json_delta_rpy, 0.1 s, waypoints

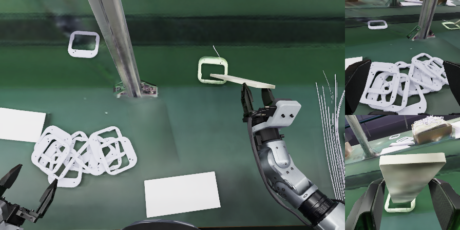R 369 -188 157, 98 15 -10, 11 -95 -29, 44. L 157 284 136, 91 -34 -23, -34 -94 7, 82. Camera 151 13 700, 26 -3 -97, 3 -100 3

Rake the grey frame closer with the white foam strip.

{"right": {"position": {"x": 0.0, "y": 0.0, "z": 40.0}, "rotation": {"roll": 0.7, "pitch": -1.0, "yaw": 0.9}, "grip": 0.00}, "left": {"position": {"x": 0.0, "y": 0.0, "z": 0.1}}}
